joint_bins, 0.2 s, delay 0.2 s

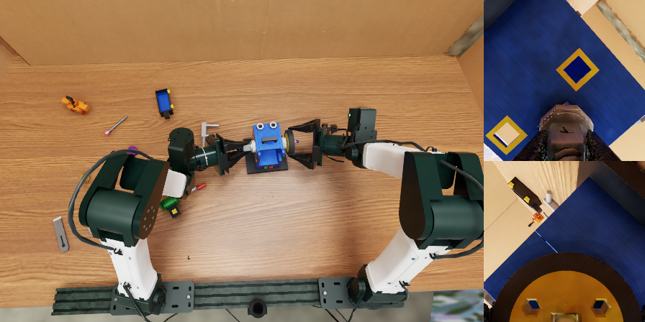R joints -2 113 53 5 -65 80, 388 -117 89, 28 89 -36, -72 -6 -69, 71. L joints -14 120 42 59 57 -120, 374 19 89, 31 -93 -18, 72 10 69, 18. Camera 62 39 785, 37 -2 -93, -3 -100 1

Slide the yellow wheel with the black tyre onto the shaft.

129 128 127 130 129 130 88 128 128 128 128 128 128 21
